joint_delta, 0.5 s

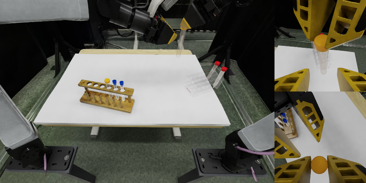R joints 14 88 106 -79 -29 -40, 301 -154 317, 29 58 -76, 88 -47 -1, 20. L joints -45 101 90 -17 34 15, 296 -114 287, 13 -91 -38, -99 -15 1, 34. Camera -104 -18 466, 66 2 -75, 2 -100 -1

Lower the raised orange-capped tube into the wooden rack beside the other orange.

R499495498507502499495 L498503505500492497499
